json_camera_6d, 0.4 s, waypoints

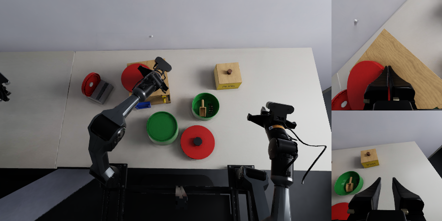R 396 1 791, 20 -52 83, 97 19 -12, 24. L -55 -168 980, 0 -31 95, 77 60 20, 0. Camera 1031, -5 -30 -95
{"right": {"position": [0.396, 0.001, 0.791], "rotation": [0.096, -0.832, -0.547, 0.974, 0.190, -0.119], "gripper": 0.024}, "left": {"position": [-0.055, -0.168, 0.980], "rotation": [0.636, -0.734, -0.239, 0.772, 0.603, 0.202], "gripper": 0.000}}

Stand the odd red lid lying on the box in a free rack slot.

{"right": {"position": [0.396, 0.001, 0.791], "rotation": [0.096, -0.832, -0.547, 0.974, 0.191, -0.120], "gripper": 0.024}, "left": {"position": [-0.056, -0.180, 0.941], "rotation": [0.641, -0.732, -0.229, 0.767, 0.606, 0.209], "gripper": 0.015}}
